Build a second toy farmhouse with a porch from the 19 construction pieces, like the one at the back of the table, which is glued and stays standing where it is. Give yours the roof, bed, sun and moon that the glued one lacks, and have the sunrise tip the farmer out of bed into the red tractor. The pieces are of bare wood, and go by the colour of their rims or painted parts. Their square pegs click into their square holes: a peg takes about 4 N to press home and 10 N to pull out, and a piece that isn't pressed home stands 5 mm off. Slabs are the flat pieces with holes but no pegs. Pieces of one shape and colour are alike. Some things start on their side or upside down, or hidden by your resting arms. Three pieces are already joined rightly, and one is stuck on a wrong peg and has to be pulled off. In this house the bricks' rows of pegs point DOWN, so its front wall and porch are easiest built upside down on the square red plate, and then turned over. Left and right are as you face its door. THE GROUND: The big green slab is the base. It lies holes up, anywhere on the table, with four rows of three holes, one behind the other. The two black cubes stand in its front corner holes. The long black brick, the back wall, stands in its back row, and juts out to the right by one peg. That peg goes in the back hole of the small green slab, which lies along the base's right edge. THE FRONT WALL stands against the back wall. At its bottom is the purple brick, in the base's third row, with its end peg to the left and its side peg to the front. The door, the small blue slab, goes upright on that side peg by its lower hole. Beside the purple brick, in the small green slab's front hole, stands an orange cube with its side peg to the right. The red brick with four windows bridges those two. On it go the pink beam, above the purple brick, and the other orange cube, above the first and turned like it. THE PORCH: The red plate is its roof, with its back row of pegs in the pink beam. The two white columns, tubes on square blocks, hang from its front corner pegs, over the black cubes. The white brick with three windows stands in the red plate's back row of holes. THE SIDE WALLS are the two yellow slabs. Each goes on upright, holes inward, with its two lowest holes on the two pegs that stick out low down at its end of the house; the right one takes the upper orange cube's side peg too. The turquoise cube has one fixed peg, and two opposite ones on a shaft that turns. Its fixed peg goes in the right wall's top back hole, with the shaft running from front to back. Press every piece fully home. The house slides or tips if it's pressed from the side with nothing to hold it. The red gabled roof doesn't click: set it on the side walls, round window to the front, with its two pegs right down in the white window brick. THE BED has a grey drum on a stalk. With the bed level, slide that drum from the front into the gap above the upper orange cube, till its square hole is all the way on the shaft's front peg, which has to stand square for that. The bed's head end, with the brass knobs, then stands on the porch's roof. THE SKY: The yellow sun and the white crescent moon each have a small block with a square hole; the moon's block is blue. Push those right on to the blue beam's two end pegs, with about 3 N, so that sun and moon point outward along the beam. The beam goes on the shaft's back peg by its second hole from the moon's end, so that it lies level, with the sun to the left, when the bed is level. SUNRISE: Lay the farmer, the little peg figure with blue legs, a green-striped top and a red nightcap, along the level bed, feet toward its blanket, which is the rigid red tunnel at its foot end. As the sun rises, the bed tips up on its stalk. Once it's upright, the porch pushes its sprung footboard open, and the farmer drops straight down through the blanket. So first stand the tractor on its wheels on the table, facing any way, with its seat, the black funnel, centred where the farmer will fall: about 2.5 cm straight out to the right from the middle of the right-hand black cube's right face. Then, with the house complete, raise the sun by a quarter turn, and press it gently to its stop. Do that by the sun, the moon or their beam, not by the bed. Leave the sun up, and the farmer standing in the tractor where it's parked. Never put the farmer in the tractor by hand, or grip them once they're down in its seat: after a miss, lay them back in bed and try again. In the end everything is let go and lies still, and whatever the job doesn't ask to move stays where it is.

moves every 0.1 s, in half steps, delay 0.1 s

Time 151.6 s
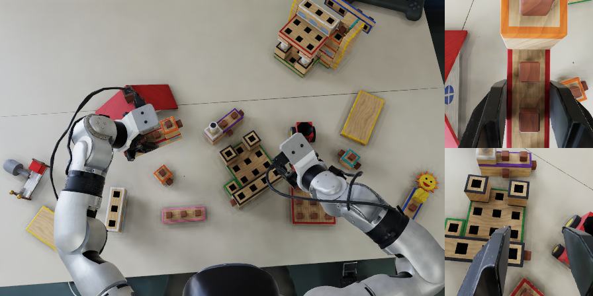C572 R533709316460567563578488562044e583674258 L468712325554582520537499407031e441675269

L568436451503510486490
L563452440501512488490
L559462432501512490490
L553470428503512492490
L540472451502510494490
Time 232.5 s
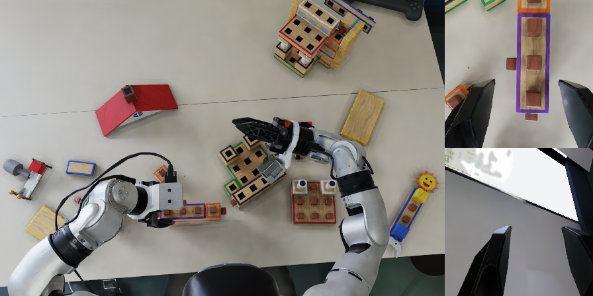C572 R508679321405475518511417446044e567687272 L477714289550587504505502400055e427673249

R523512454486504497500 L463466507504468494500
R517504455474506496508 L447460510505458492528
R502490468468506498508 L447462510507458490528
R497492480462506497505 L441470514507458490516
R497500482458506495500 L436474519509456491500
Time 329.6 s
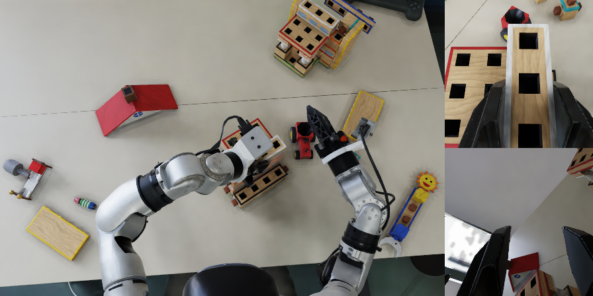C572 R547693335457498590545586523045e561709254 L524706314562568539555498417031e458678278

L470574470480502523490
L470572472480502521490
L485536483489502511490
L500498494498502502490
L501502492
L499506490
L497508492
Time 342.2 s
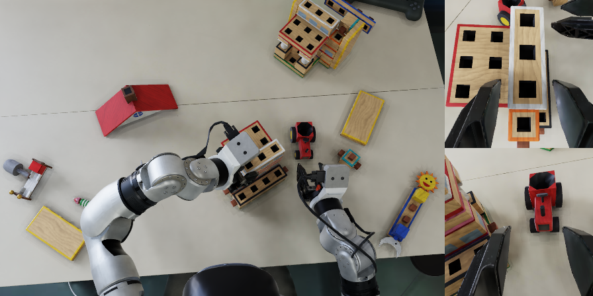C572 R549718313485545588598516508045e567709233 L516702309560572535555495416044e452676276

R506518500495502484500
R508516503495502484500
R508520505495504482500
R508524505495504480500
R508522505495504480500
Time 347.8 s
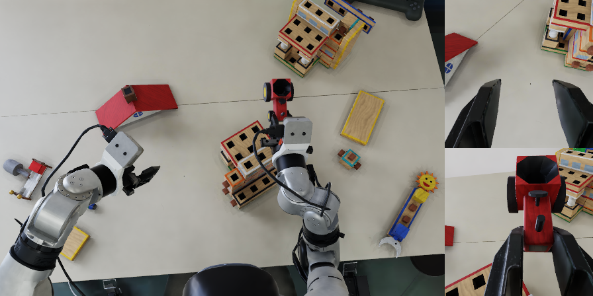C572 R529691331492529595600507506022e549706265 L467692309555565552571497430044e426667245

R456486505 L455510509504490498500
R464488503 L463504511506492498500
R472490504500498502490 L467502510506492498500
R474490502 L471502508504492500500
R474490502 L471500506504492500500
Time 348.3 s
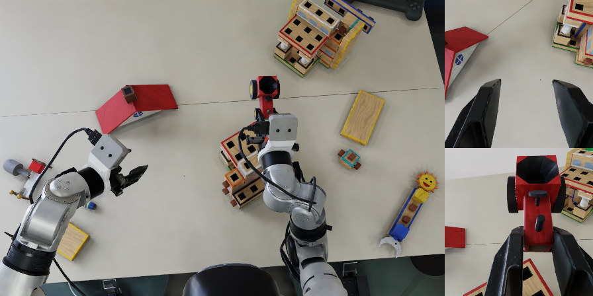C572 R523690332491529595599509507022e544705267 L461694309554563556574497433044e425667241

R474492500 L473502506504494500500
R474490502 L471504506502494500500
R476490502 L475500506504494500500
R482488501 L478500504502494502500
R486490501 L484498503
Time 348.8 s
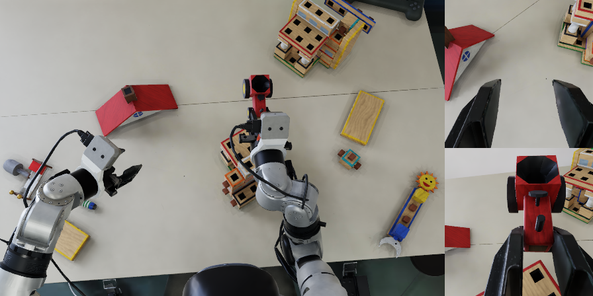C572 R520689332490530595599509507022e542705268 L458695310553562558575497434044e424666240

R490490499 L488496503
R488490499 L488498503
R488492499 L488498503
R488492499 L488498503
R492492499 L492498503
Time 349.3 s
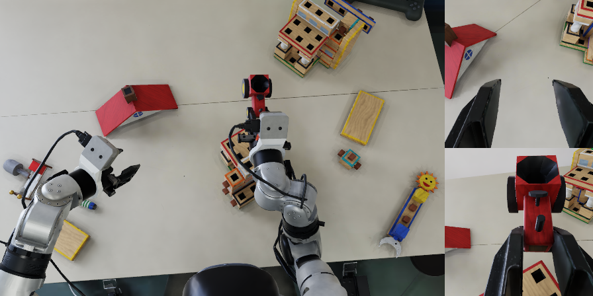C572 R519689332491530595599509507022e541705268 L457695310552562558576497435044e424666239

R496494500 L496498502
R498496500
hold
hold
R494502502498498502490e496498502
R476508504494496506490e492496503
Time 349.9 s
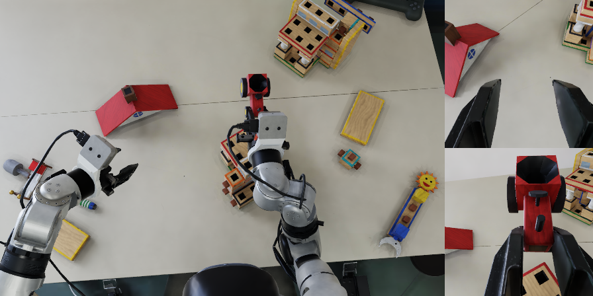C572 R519688332490529595599509507022e540704269 L456695310552562559577498436044e424666239

R453520509489494507490e485494507
R429534511483490509490e481492507
R411546509481488509490e475490508
R399554505477490506490e471488508
R396564500478494504490e467486508
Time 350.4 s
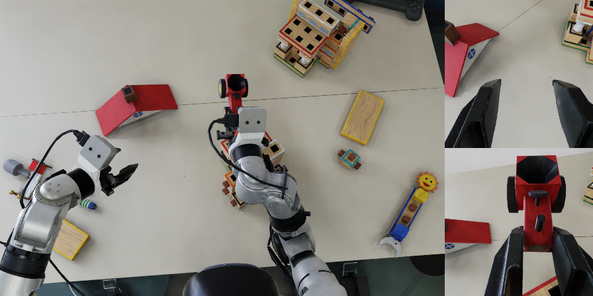C572 R504694334482538591598516512022e536702270 L456695310552562559577498436044e424666239

R398570494478496500490e465484507
R410574491480500495490e466484505
R425572488485504491490e466482505
R443566490491508487490e466482503
R461560491497512486490e470484502
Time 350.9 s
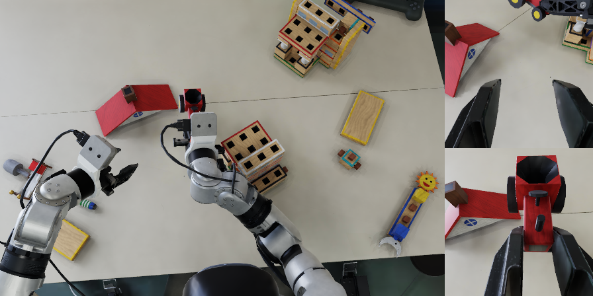C572 R486707333483549585598515511022e529699272 L456695310551562559577498436044e424666239

R476548496501514486490e472486500
R486536499505512486490e476488500
R496524502505510488490e482490499
R500514504505508492490e490494499
R502506502e494498500
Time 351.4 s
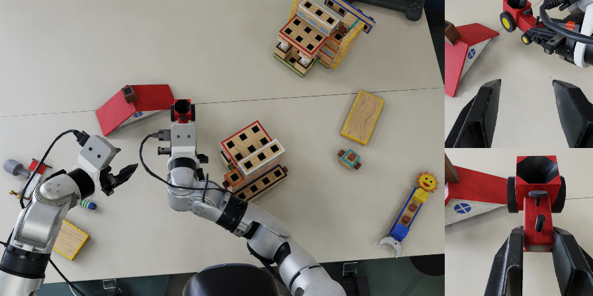C572 R480716332494549587600505504022e524696272 L456695310551562559577498436044e424666239

hold
hold
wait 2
R496516496500498498490
R494528494498496496490
R495538492498496494490
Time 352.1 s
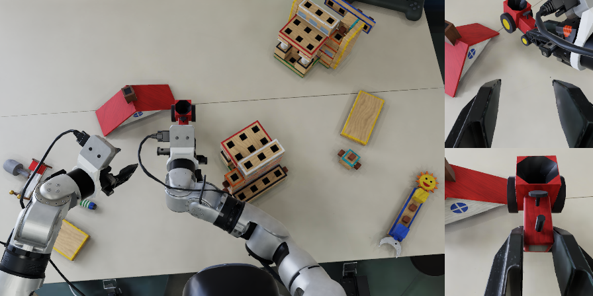C572 R480718331496549587600503503022e523696271 L456695310551562559577498436044e424666239

R497536492496496494490
R497530492498496494490
R497526492498496496490
R496524494498498496490
R496522494498498496490
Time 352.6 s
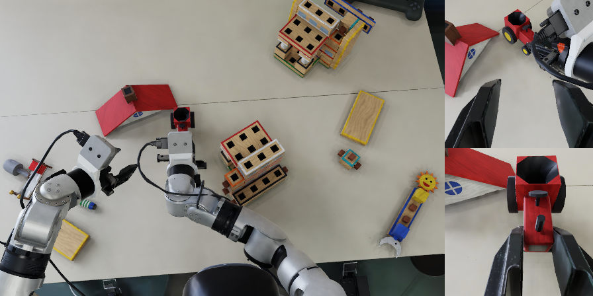C572 R480724330495550586600500505022e522697270 L456695310551562559577498436044e424666239

R498520494
R496518494498496496490
R498516496
R498510496
R498506496
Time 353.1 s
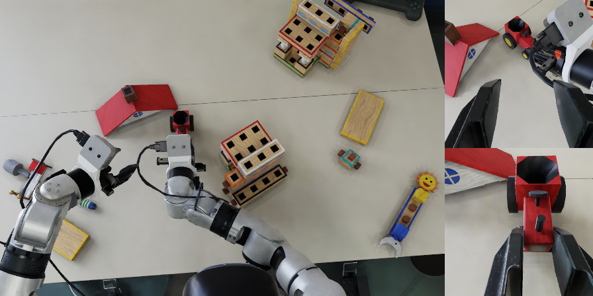C572 R479726329495551586600498507022e521698269 L456695310551562559577498436044e424666239

R498506496
R498506496
R498506498
R500504498
hold
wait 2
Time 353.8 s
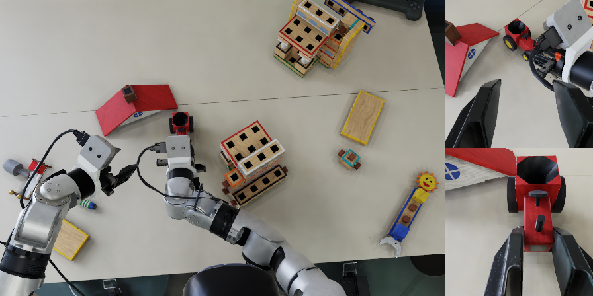C572 R479727329495552586600498507022e521698269 L456695310551562559577498436044e424666239

hold
R500506500500502502490
R500512500
R500516500500504504490
R500516500
R500514500
R500512500
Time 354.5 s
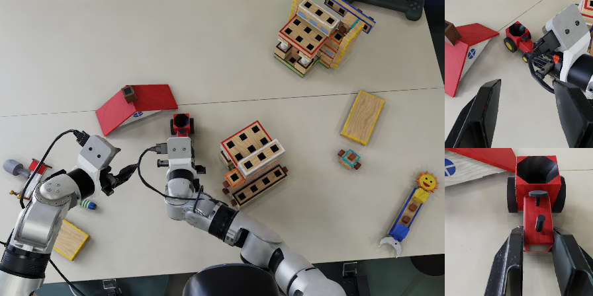C572 R479730329496552586600499506022e520698268 L456695310551562559577498436044e424666239

R498506500
R498502500
R498502498
hold
hold
R498502498498500502514
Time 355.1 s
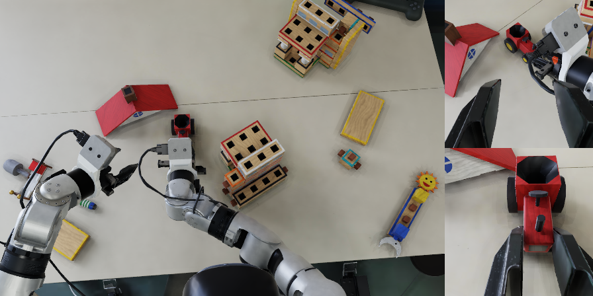C572 R479731329496551586600499505022e520698268 L456695310551562559577498436044e424666239

R498502500498500502514
R498502500498500502510
hold
hold
hold
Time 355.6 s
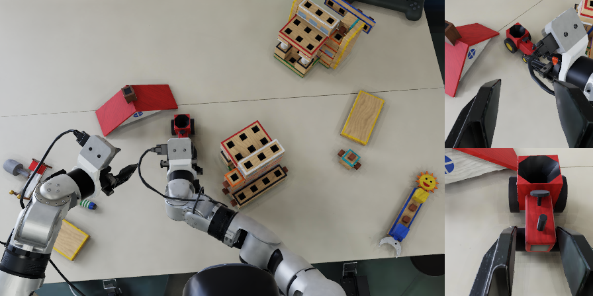C572 R479731329495551586600500506034e520698268 L456695310551562559577498436044e424666239

hold
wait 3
R501490482
R503480464
R502470452
R502466450
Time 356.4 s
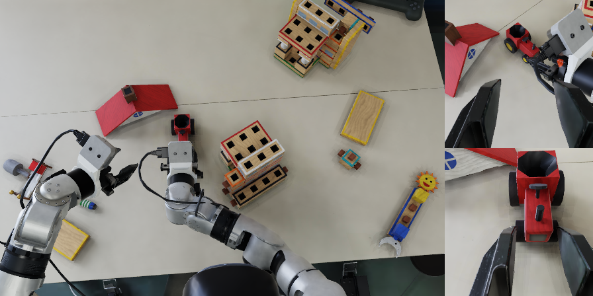C572 R479729325495553585600501506034e522700267 L456695310551562559577498436044e424666239

R497474466
R497488482
R500498496
hold
hold
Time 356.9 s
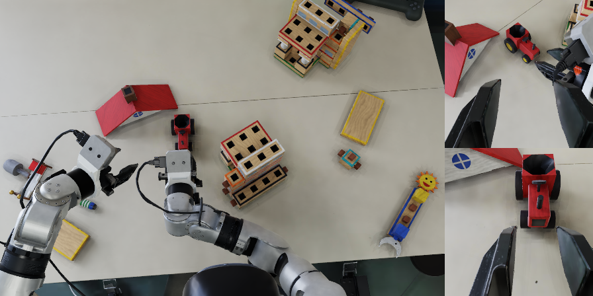C572 R479726320494552585600501507034e524702266 L456695310551562559577498436044e424666239

hold
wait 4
R485476489500490500500
R470454478498480498500
R460446471496476498500
R478432476502482502500
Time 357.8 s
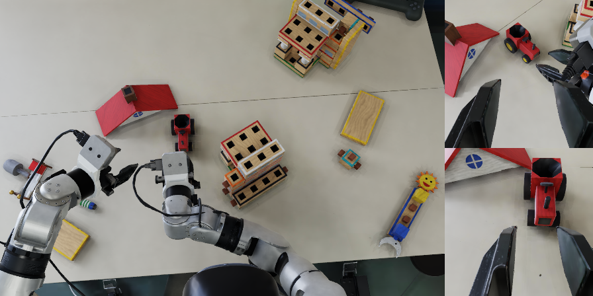C572 R475720317487552584599500515034e525702267 L456695310551562559577498436044e424666239

R501426482506490506500
R511414485511492511500
R509436491509496509500
R517438493511494513500e508510495
R528434496515494515500e517514493
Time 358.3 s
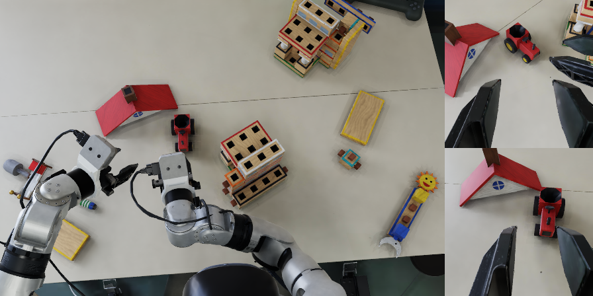C572 R476706314479547586598504521034e527701269 L456695310551562559577498436044e424666239

R540420499519494519500
R530440500515496513500
R532448496515492515500
R540446497517488517500
R542440495521486518500e536514495
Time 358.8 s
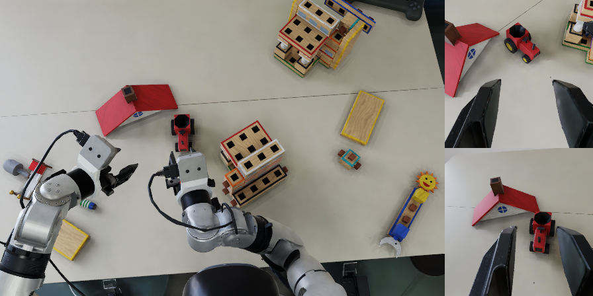C572 R485693314472532591596511526034e533703268 L456695310551562559577498436044e424666239

R541438493523482518500e539514491 L492500501502486500500
R552438496525484516500 L482500503502474500500
R552444500525486512500 L484498501502472498500
R550450496523486510500 L492496499504474498538
R557452494524486506500 L490498497506474498538
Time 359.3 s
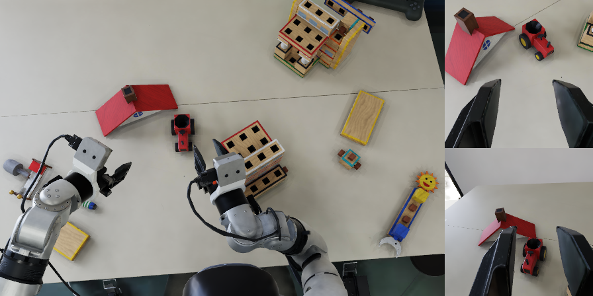C572 R495681312458512590590515540034e546705267 L451696310539563567586499450058e424664236

R565450495526488504500 L490500495506472496524
R571456495524490500500 L492492497510472497506
R574466497520494495500 L496490496510474497500
R582468498521498493500 L494482498514474497500
R558474500514500497500 L492494493506482500500
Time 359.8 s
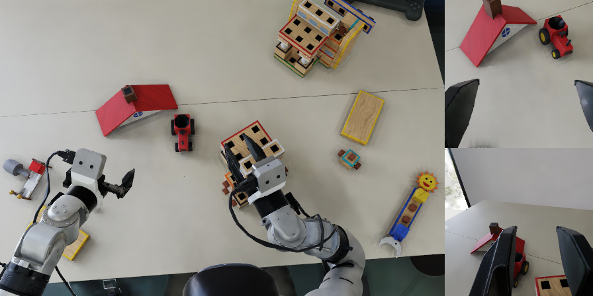C572 R511674311452499588588505548034e563702261 L448698308523560576595500470082e424663231

R560488502508506495500 L489510487502480500500
R570500507503510492500 L487516483502476502500
R588512508499514486500e565470437 L488522477502472498500
R564502507501510492500e547474455 L493514483502482500500
R558510502494510494500 L491516481500482500500
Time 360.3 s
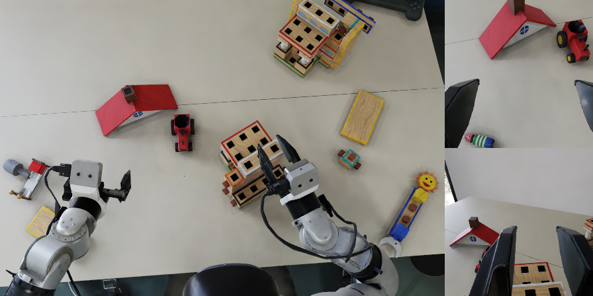C572 R523675311457500590590497543034e574699252 L445700306511558581599502486082e424671227

R562526499488512493500 L488522477500478500500
R578542498483518487500 L486528471502472498500e506546474
R558524500491514491500 L493518479502480498500e505536482
R550530502486512495500 L492522475502480500500
R552548502478512498500 L488530469500476502500
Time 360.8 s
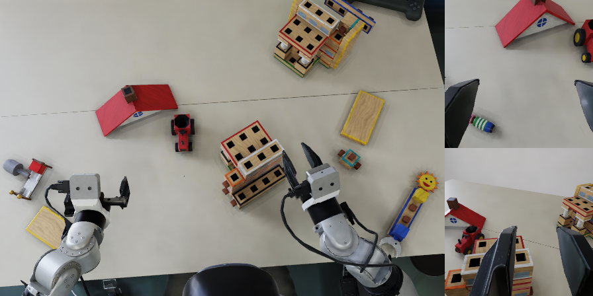C572 R535682310464511593593495537034e580696241 L443703301497557582600501503082e425678223

R558562502472514500500 L487532465502472500500
R554566506472514502500 L487532465502472502500
R549570510472514504500 L487536461500470502500
R547574510472514504500e505492482 L487538461500472502500
R538576525476508502500e504494500 L489538461500472502500
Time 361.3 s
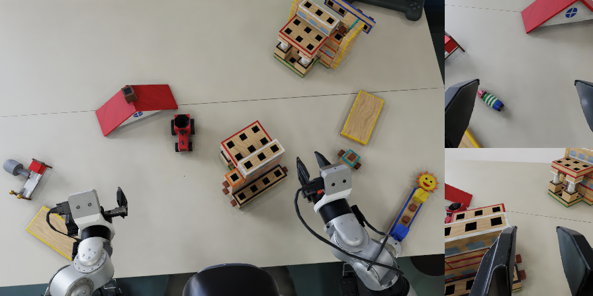C572 R544695310471528591595504530034e580696235 L438709295478555581597502525082e428685217

R529572540480502501500 L489536459502472502500
R524568552484500501500 L491536457502472500500
R520548534490502499500 L488542449502466500500
R517528513494504498500 L484546445502462500500
R512506503 L482548441502458502500
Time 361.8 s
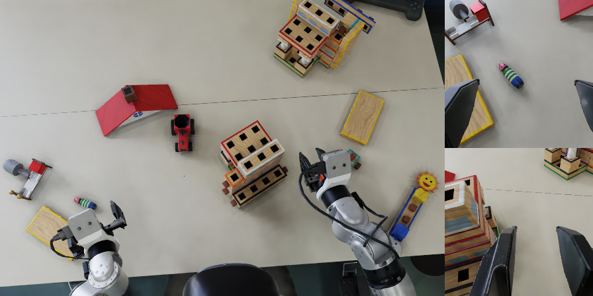C572 R547709317471540587596508528034e580697238 L433718285456553572585501552082e435694210

R512500503 L484544443502460502500
R512498503 L493530461502474502500
R512498503 L491528463500478502500
R510498503 L493528463500478500500
R508498501 L493532461500474498500
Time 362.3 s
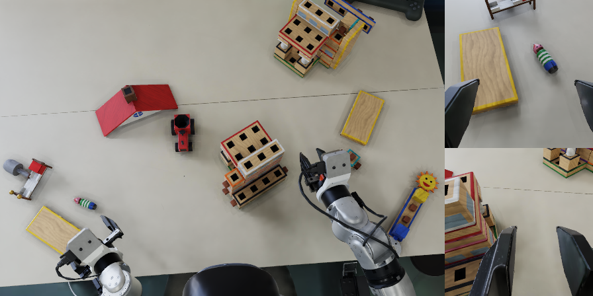C572 R548709317472540587596508528034e580697238 L429723277440550562572501570082e444700205

R504498500 L498522472500484498500e513502489
L500520474498486500500e507498490
L502518476498488498500
L504518476498486498500
L503516480498488498500
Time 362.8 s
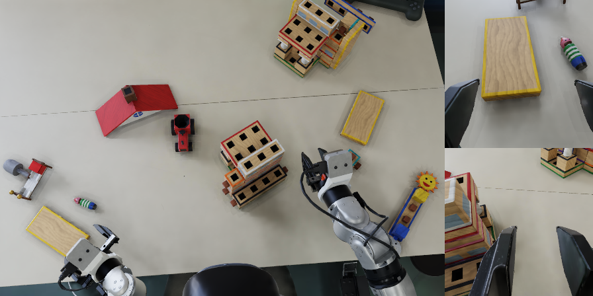C572 R548709317472540587596508527034e580697238 L426727272430549552560500580082e447701203

L503516480498490498500
L503516480498490496500
L505514482500490496500
L509512487500494498500
L511508491
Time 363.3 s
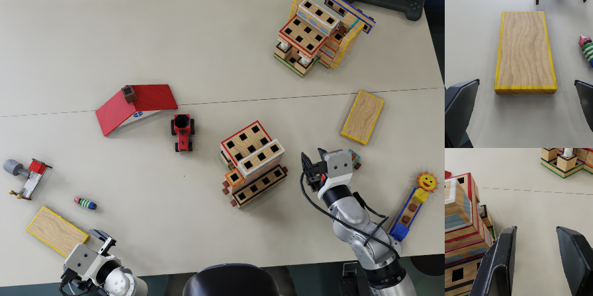C572 R548709317472540587596508527034e580697238 L425729269426549546553500585082e450703202

L512506495
L512506495
L512508495
L512506495
L510504497
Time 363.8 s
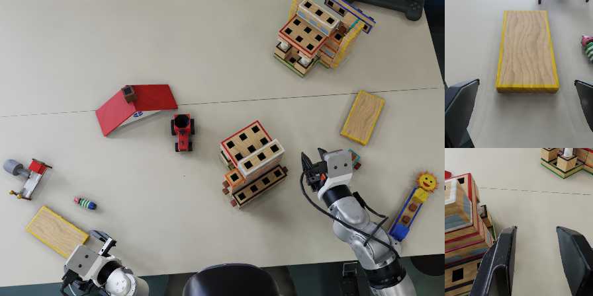C572 R548709317472540587596508527034e580697238 L425729269426548546553500585082e450703202

L508502497
L506500498
hold
hold
hold
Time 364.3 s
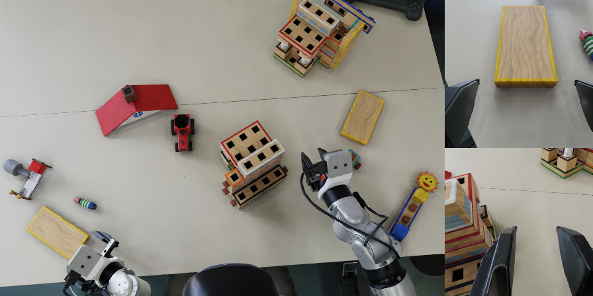C572 R548709317472540587596508527034e580697238 L426730269426549546553500585082e451703202

hold
L485510509
L475516516
L469520514
L471518512496498498500
L473516512
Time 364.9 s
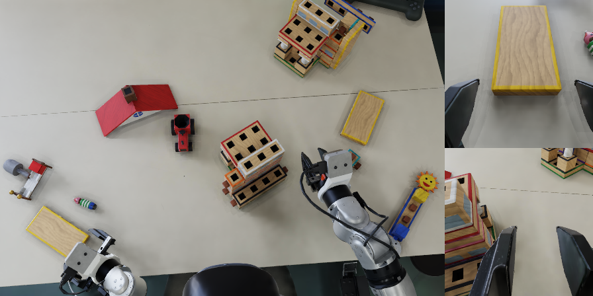C572 R548709317472540587596508527034e580697238 L423732271427550546553500585082e450703204

L477514512
L479514509
L481512509
L481510507
L481508507
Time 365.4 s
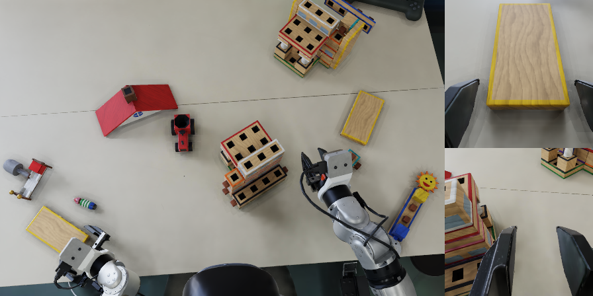C572 R548709317472540587596508527034e580697238 L420734273427551546553500585082e448704206

L481508509
L485504507
L488502503500498500467
L492500501500498500467
L492500501500498502479
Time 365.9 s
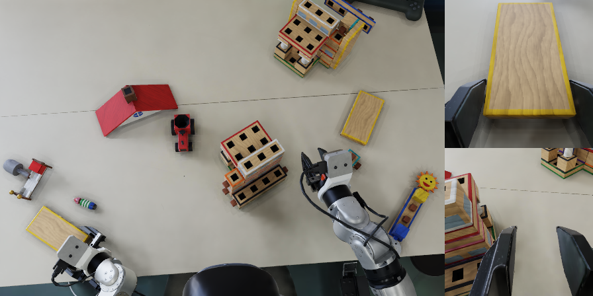C572 R548709317472540587596508527034e580697238 L418736274427551545553500585063e448705207

L492500501500498502487
L494500502500500502487
L494500502500500500487
L496500500
hold
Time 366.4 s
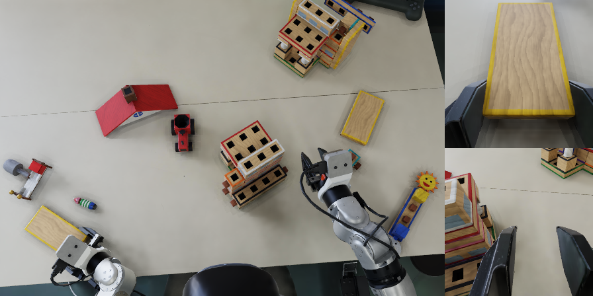C572 R548709317472540587596508527034e580697238 L417736274427551545553501585063e447704207

hold
hold
R498494494509494489500 L500474500
R499488488518490475500 L500448500
R497482486524486468500 L516434525510514501490
R491480485527486466500 L533440547520526497490
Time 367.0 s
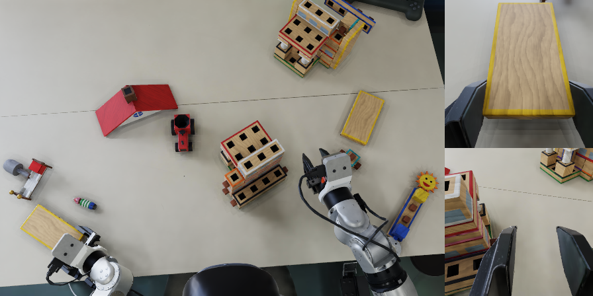C572 R549708316473537589595498530034e580696236 L417731275427550546554501584063e446703207

R493486491518490477500 L527464538516522497490
R491488491518490479500 L531464538516522497490
R491488489518490477500 L541460545518524499490
R493490489516492477500 L539462543518524499490
R489488491516490477500 L547462546518526499490
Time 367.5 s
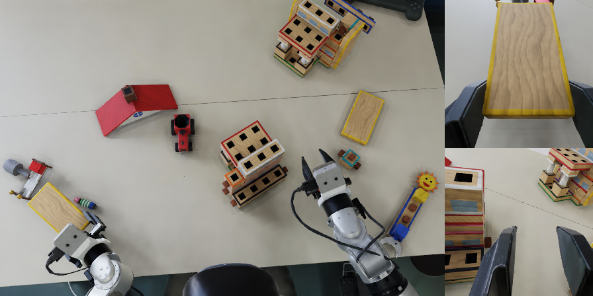C572 R547704314472529591590475536034e582693233 L423722283436545563566491574063e443702209

R489488491518490477500 L553458548518526499490
R489488489516490477500 L555458548518526499490
R489488489516490477500 L559460544518526499490
R487486491518490477500 L563460545518526499490
R487488491518490477500 L563458545518526501490
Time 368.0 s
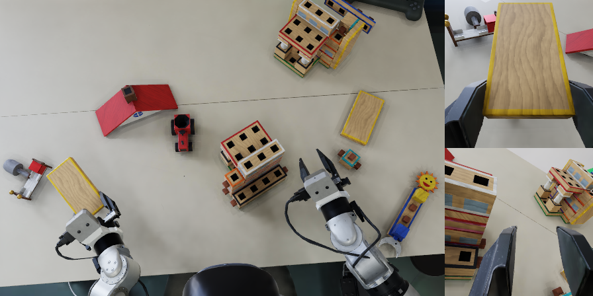C572 R545701312469522593580453537034e583690232 L434714294451536579579481558063e442704214

R487488491518490477500e510478501 L565458543518526501490
R487488491516490477500e510476503 L569460543518526501490
R486488493516490477500 L571458543518526499490
R486488493518492479500 L573460541518526499490e497508544
R486486493518492477500 L573460538518526499490e499506546
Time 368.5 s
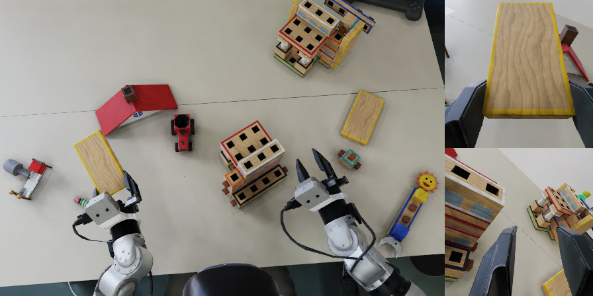C572 R543698311466516593569437536034e585687233 L446707303465527590588475541063e441706222

R484486493518492477500 L573462538518526499490
R484486493516490475500 L572462535518526497490
R482486495518490475500 L574464536518526497490
R482486495518490477500 L572468533516526499490
R482486497518490477500 L574466534518526501490
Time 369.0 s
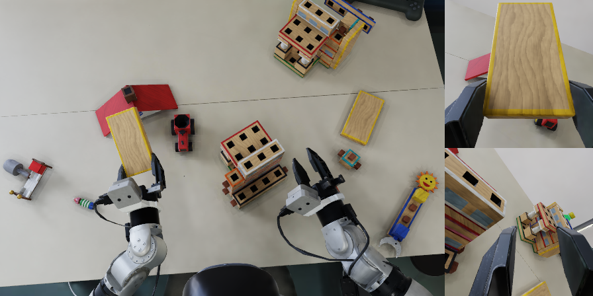C572 R540694311462510592554422531034e586683234 L462699311484514598593470520063e442708232

R482484497518490475500e507476517 L574466532518526501490
R482484497518492477500e505476516 L568468527516524499490
R482488495518490475500 L570468525518526499490
R482486497518490475500 L574464524520530499490
R484488499516492477500 L563468519518524499490
